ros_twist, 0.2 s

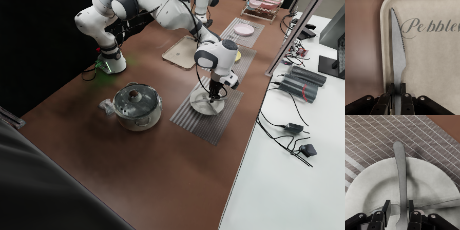R 729 -473 53, -1 0 -100, 59 -81 0, 32. L 354 94 22, -1 1 -100, -10 -99 0, 14. Camera 825 -1094 762, -28 47 -84, 86 52 0

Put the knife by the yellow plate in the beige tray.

right_twist: {linear: {x: -0.001, y: -0.001, z: -0.002}, angular: {x: 0.00, y: 0.00, z: 0.00}}
right_gripper: {position: 0.032}
left_twist: {linear: {x: 0.000, y: 0.000, z: 0.000}, angular: {x: 0.00, y: 0.00, z: 0.00}}
left_gripper: {position: 0.000}
